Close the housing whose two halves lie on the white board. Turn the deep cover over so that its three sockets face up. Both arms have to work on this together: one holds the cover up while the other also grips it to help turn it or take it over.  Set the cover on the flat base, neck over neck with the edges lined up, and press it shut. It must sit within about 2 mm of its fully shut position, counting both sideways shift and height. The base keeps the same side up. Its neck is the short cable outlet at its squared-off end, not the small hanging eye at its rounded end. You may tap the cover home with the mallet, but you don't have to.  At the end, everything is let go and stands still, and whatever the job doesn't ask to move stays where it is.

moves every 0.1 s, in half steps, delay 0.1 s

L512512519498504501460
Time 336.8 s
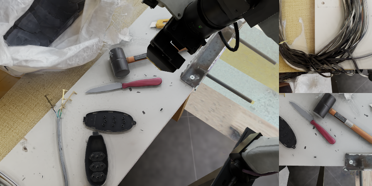C568 R514618325467591526560499580094 L432615215463589527561501579095

L525526537497510499460
L537536555496514502460
L537530560498512505473
L535526561500510509482
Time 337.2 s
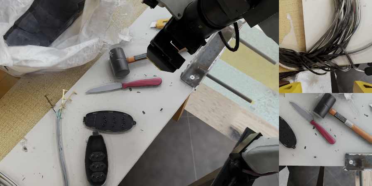C568 R514618325467591526560499580094 L438622221469591527568502573040

L517512543503502510495
L517514543502500508500
L521516550502502508500
L531524561502506508500
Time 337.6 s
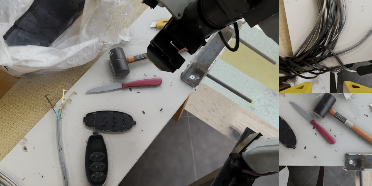C568 R514618325467591526560499580094 L444627230470592527574504568028

L522516547503502505500
L516516546503500505500
L520522553503502505500
L528534564498506505500
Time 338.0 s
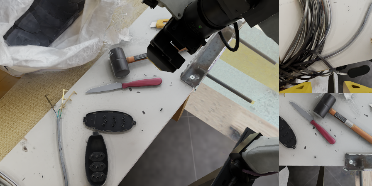C568 R514618325467591526560499580094 L450631238471592528578505563028

L522528552
L518526554500502504500
L522526556502502504500
L529534566500506504500
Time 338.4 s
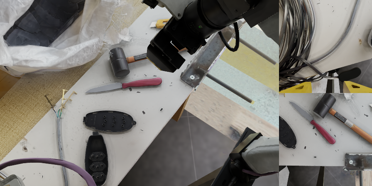C568 R514618325467591526560499580094 L456636246473592528582507557028

L522528552
L519528551500502504500
L522528556500504504500
L529536566500506504500
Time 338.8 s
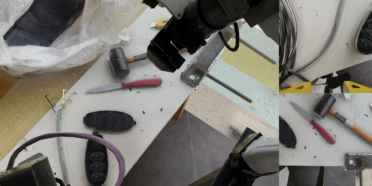C568 R514618325467591526560499580094 L461641254475593528585508552028

L523528554499506503500
L521526554502506504500
L523526558502506504500
L531532570500510504500
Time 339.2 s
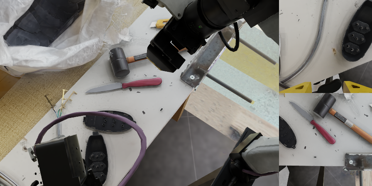C568 R514618325467591526560499580094 L467647262477594526588509546028

L524522557502508504500
L522520561504508504500
L522518565504510504500
L526526574504514504500
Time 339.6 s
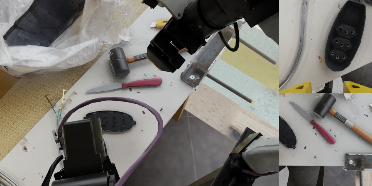C568 R514618325467591526560499580094 L473654270479595525591511539028

L523524563504512503500
L516522550504510503500
L512516546504510503500
L513516547504510503500
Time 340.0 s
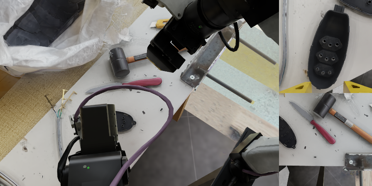C568 R514618325467591526560499580094 L476661277480595524593511534028

L513516543504510503500
L509512536504508503500
L506508530505506502500
L503506528505504502500
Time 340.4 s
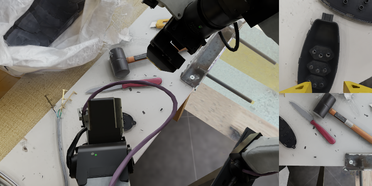C568 R514618325467591526560499580094 L478665281480595524595512530028

L504508525505504502500
L503512523
L504514521
L504514516
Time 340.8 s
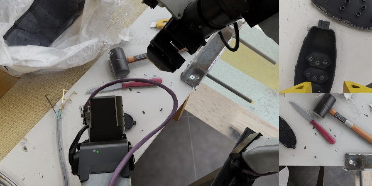C568 R514618325467591526560499580094 L479666283480595526595512529028

L504510512
L502508508
L503508505
L502508504
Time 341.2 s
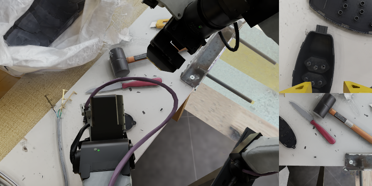C568 R514618325467591526560499580094 L479666284480594527595511529028

L502508504
L502508504
L501506502
hold
hold
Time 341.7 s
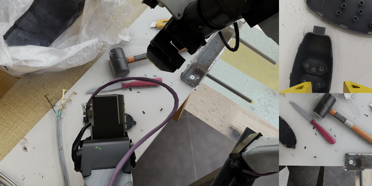C568 R514618325467591526560499580094 L479668285480594527595512528028

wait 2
L498514505
L496526511
L496542513
L496546513
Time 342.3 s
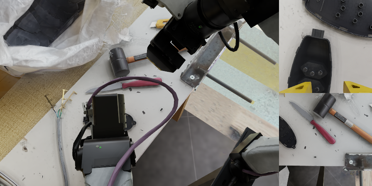C568 R514618325467591526560499580094 L479670286480594527595512528028

L495536512
L495528512
L495522512
L494520510
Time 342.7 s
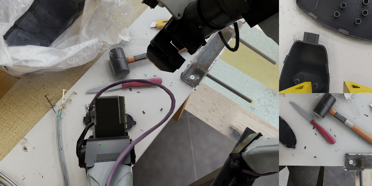C568 R514618325467591526560499580094 L479676287481595526595512528028

L493520508
L494514505
L494514505
L495516503
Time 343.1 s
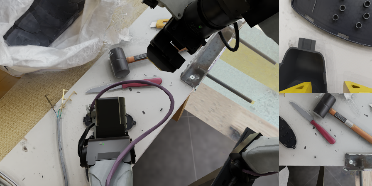C568 R514618325467591526560499580094 L479679288480594527595512528028

L495518503
L494514501
L494508501
L496504500
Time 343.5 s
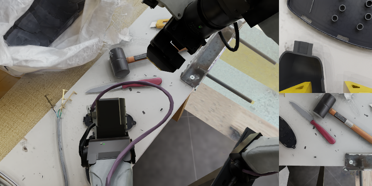C568 R514618325467591526560499580094 L479681288480594527595512527028

L496502500
L496502497
L495502498
L497502499
L497502499500498500472
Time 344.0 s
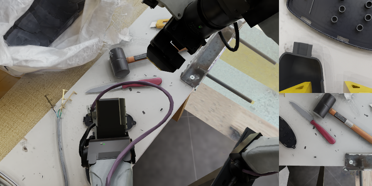C568 R514618325467591526560499580094 L479681288480594527595512527028

L497502499500498500472
L497502499500498500489
hold
hold
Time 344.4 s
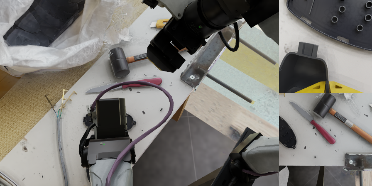C568 R514618325467591526560499580094 L479681288480594527595512527003

hold
L499494498
L499488498
L499466498
L497444499
R496500497496498502500 L497416499508496489498
R495500494496498504500 L496394504520494481498
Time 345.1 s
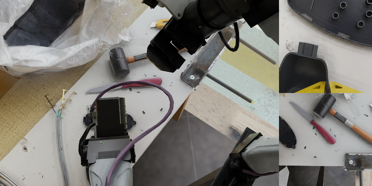C568 R514618325467591526560499580094 L479680288481595525595512527003

R489500488490496507500 L497390504529492469498
R484500481486494512500 L503386505537490463498
R478500475480490514500 L509394509542490459498
R472500472475488517500 L515408508541490457498
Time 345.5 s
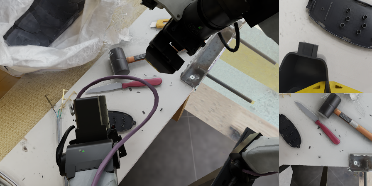C568 R513618323464591522559504581094 L475668287490593534594498534003

R469500466471488519500 L517418507540492455498
R468498463471486522500 L517418512543492456498
R467492461470486524500 L513412513545492457498
R466492459469486527500 L514406515547492456498
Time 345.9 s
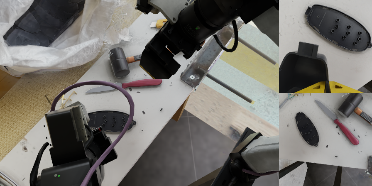C568 R509619319456589508554519582094 L475661286504588547589475539003

R465494457466484526500 L513402518550492457498
R467496456466484526500 L513402518550494457498
R467498456465484524500 L513400516550494457498
R468498455465484524500 L513398516552494456498
